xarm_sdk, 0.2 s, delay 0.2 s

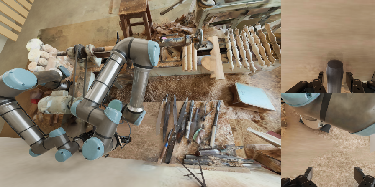R -159 -516 218, 0 0 -100, 35 -94 0, 87. L -261 -197 23, 35 14 -93, -39 92 0, 50. Camera 8 -715 900, 20 27 -94, 36 -92 -18
right.set_servo_cartesian([-159.1, -515.8, 217.6, 179.9, -0.2, 20.3])
right.set_gripper_position(843)
left.set_servo_cartesian([-261.3, -196.5, 22.8, -179.7, 22.3, -157.1])
left.set_gripper_position(488)

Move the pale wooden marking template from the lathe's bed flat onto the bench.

right.set_servo_cartesian([-144.4, -531.9, 241.1, 179.9, -0.2, 24.3])
right.set_gripper_position(847)
left.set_servo_cartesian([-262.1, -196.5, 53.7, -179.7, 22.1, -157.1])
left.set_gripper_position(484)
